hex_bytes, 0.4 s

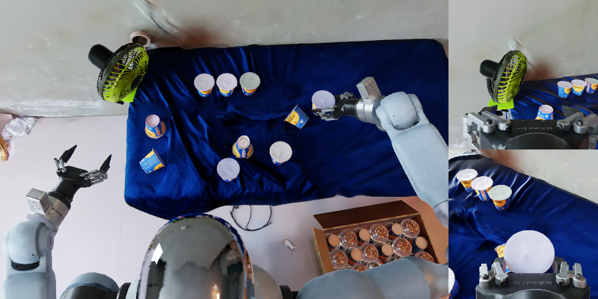R 311 1028 612, -42 75 51, 78 0 63, 68. L -355 950 421, 27 31 91, 96 -2 -28, 104. Camera 1159, 0 91 41, 100 0 0

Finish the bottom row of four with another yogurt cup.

9897E49A48488127A2A2A800800800800800800000
